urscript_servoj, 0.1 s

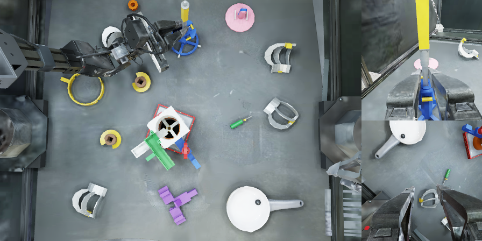R joints 26 -52 42 -1 72 -30, -79 -291 245, -18 41 -89, 58 78 24, 30. L joints 32 32 36 4 -68 -1, 266 0 101, 46 -89 -1, -89 -46 -1, 6. Camera -4 6 721, 6 0 -100, 0 -100 0
servoj([0.4481, -0.9085, 0.7314, -0.0206, 1.2585, -0.5174]) # right
rq_move(127) # right
servoj([0.5514, 0.5584, 0.6258, 0.0621, -1.1842, -0.0098]) # left
rq_move(230) # left

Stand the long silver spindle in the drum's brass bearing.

rq_move(126) # right
servoj([0.5499, 0.5266, 0.6221, 0.0515, -1.1633, -0.0157]) # left
rq_move(255) # left
